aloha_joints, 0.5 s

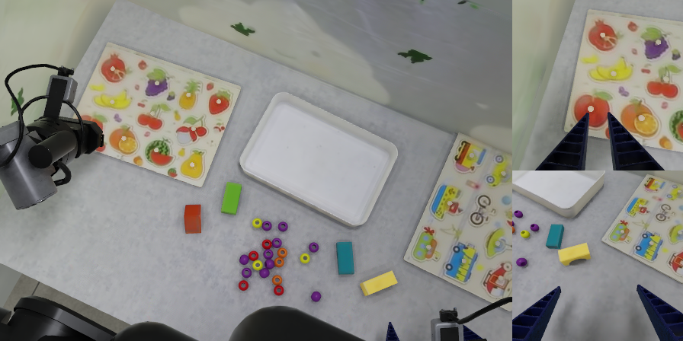R joints 18 -73 31 -137 -2 30 -45, 255 -217 82, 61 36 -71, 51 -86 0, 103. L joints 8 80 -23 -104 33 32 29, 343 490 51, 55 15 -82, 26 -97 0, 26. Camera 124 33 1119, 24 11 -96, 41 -91 0
[0.133, 1.394, -0.394, -1.816, 0.576, 0.563, 0.515, 0.25, 0.318, -1.270, 0.547, -2.400, -0.036, 0.530, -0.790, 1.00]

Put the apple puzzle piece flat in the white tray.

[0.081, 1.348, -0.449, -1.707, 0.589, 0.513, 0.568, 0.25, 0.318, -1.270, 0.547, -2.400, -0.036, 0.530, -0.790, 1.00]
